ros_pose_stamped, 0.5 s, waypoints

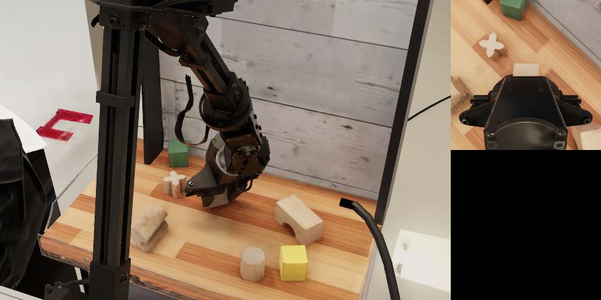R 319 37 25, 34 34 -88, 70 -72 -1, 29. Camera -234 -191 541, 75 29 -60, 37 -93 0
pose: {position: {x: 0.3187, y: 0.0374, z: 0.0255}, orientation: {x: -0.898, y: -0.363, z: -0.227, w: 0.095}}
gripper: {position: 0.0292}

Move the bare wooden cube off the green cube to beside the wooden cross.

pose: {position: {x: 0.3185, y: 0.0373, z: 0.0231}, orientation: {x: -0.899, y: -0.363, z: -0.227, w: 0.095}}
gripper: {position: 0.0173}
